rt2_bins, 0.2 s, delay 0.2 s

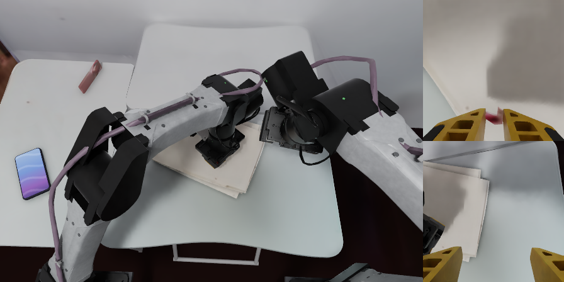R 296 -153 206, 43 -6 -90, -19 -98 -3, 56. L 306 -16 53, -4 3 -100, 73 -68 -5, 13. Camera -1 -7 713, 48 1 -88, 3 -100 0

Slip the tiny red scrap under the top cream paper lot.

0 129 134 120 127 128 124 107 110 141 124 132 124 77 235
